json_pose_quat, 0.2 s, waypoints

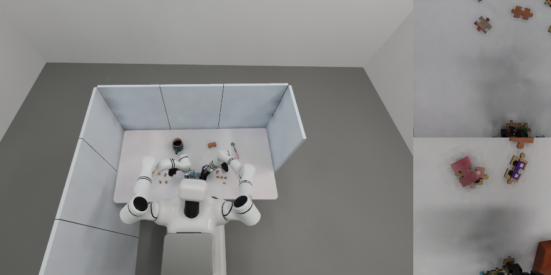R 308 -34 12, -17 47 -86, -98 -4 17, 0. L 306 59 13, 0 0 -100, 100 -7 0, 15. Camera -163 -49 1430, 50 -2 -87, 0 -100 2
{"right": {"position": [0.308, -0.034, 0.012], "rotation": [0.111, -0.683, 0.683, 0.235], "gripper": 0.000}, "left": {"position": [0.306, 0.059, 0.013], "rotation": [0.001, 0.731, 0.682, -0.001], "gripper": 0.015}}

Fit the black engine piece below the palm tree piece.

{"left": {"position": [0.306, 0.060, 0.016], "rotation": [0.001, 0.731, 0.682, 0.001]}}
